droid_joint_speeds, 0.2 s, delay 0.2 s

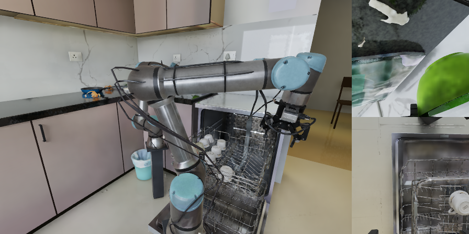R joints 62 -111 106 -81 -77 -68, 375 -364 826, 6 23 -97, -64 76 14, 87. L joints 134 -79 90 -153 -131 52, 521 836 951, 88 -5 -47, 25 89 37, 5. Camera -158 -838 1115, 24 92 -30, 97 -26 0

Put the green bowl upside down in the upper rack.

[0.00, 0.00, 0.00, 0.00, 0.00, 0.00, 0.00, -0.47, -0.62, 0.10, 0.69, 0.92, 0.12, 1.00]
